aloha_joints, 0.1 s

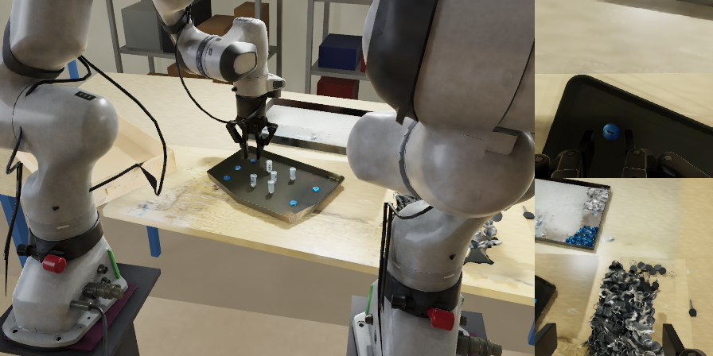R joints -3 -63 -7 -161 -3 127 -10, 355 -352 400, 49 -1 -87, 3 -100 3, 88. L joints -5 30 -15 -119 11 146 -28, 542 95 30, -3 -1 -100, 0 -100 1, 29. Camera -644 -195 684, 84 18 -51, 20 -98 0
[-0.093, 0.524, -0.255, -2.078, 0.199, 2.556, -0.497, 0.33, -0.058, -1.102, -0.115, -2.810, -0.051, 2.216, -0.168, 1.00]

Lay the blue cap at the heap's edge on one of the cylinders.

[-0.111, 0.525, -0.238, -2.073, 0.223, 2.568, -0.520, 0.33, -0.058, -1.102, -0.115, -2.810, -0.051, 2.216, -0.168, 1.00]
